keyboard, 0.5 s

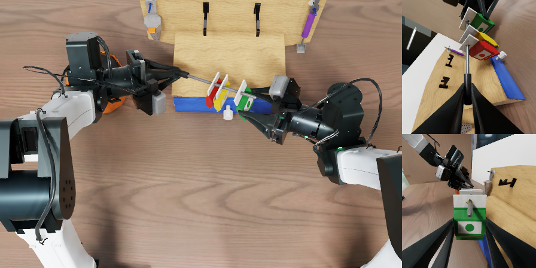R 81 765 351, -90 15 40, 41 -1 91, 48. L -68 764 417, 92 24 30, -5 85 -52, 13. Camera 915, -2 94 35, 100 2 0

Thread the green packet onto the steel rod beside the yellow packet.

R> a5 f1 w3 x45 L> x13
